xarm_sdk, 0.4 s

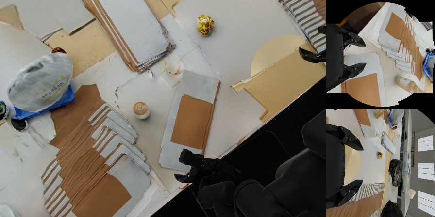R 375 -331 240, 79 21 -57, 27 -96 3, 108. L 203 319 56, 33 44 -84, 64 -76 -14, 67. Camera 195 403 1412, 18 -11 -98, -51 -86 0
right.set_servo_cartesian([375.4, -330.6, 240.1, 177.2, -55.2, 18.1])
right.set_gripper_position(850)
left.set_servo_cartesian([202.6, 318.8, 55.5, -170.3, -31.7, 35.1])
left.set_gripper_position(531)

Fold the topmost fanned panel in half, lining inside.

left.set_servo_cartesian([208.2, 334.2, 27.5, -169.3, -31.7, 35.1])
left.set_gripper_position(297)
